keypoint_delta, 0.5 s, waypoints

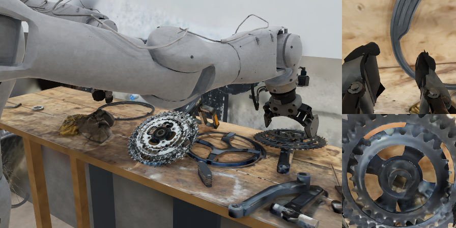R 322 318 804, 35 89 27, 75 -10 -65, 120. L -244 331 1146, 0 100 0, 77 -1 -63, 35. Camera 360, 0 32 95, 100 0 0

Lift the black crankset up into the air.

R501520498497500498497501498 L500474500481500480515500518
